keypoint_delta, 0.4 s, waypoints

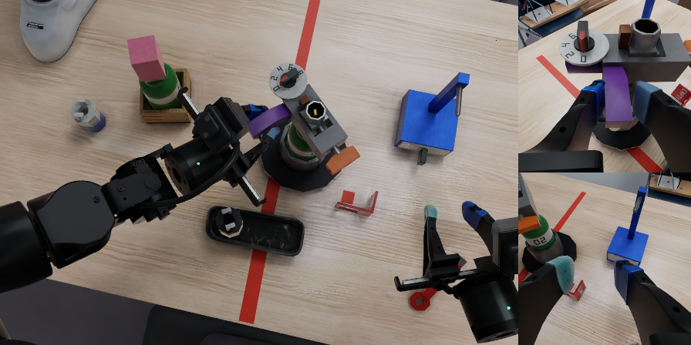R 218 610 75, -14 47 87, 99 1 15, 35. L 11 642 192, 75 39 53, 58 1 -82, 18. Camera 821, 0 98 19, 100 0 0

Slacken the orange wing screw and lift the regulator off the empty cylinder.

R498502500492496501501501501 L498500508495499505518500476
